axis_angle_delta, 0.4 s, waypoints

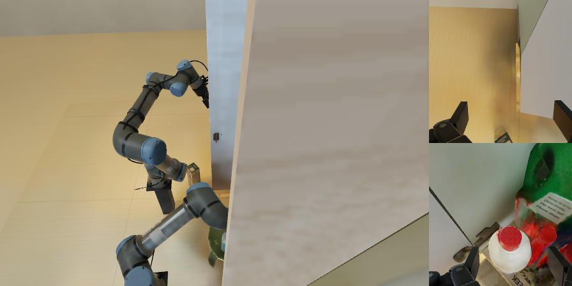R 754 276 383, 46 45 -77, 70 -71 0, 72. L 377 548 864, 48 -2 -87, 2 -100 4, 87. Camera 293 -528 1739, 6 66 -75, 100 -9 0

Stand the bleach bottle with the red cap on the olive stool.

right position: 2.7 2.7 -4.8; rotation: 0.45 0.38 0.81 0.3; gripper: 7.2
